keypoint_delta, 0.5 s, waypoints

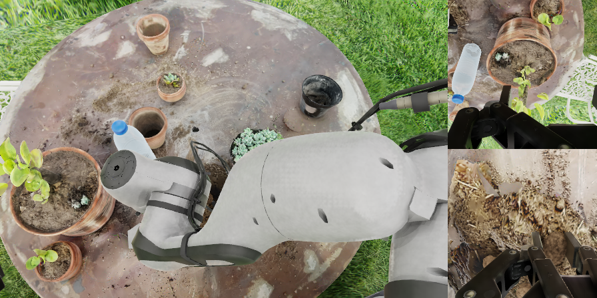R -114 793 174, 17 99 0, -99 17 -4, 32. L -354 452 5, -16 88 45, -93 2 -36, 89. Camera 841, 0 91 42, 100 0 0

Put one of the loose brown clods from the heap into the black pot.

R543410538458507485521494491
